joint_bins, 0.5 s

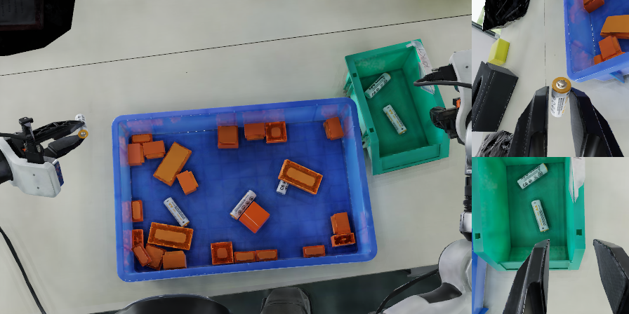R joints -69 -79 42 35 40 67 49, 329 -363 121, 45 5 -89, 13 -99 1, 33. L joints -58 69 -66 40 -28 -57 -37, 345 153 121, 44 -80 -41, -66 2 -75, 14. Camera 75 -42 932, 26 -2 -97, -9 -100 0

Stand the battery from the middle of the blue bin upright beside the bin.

130 128 126 131 129 125 126 106 146 140 128 112 68 174 120 0
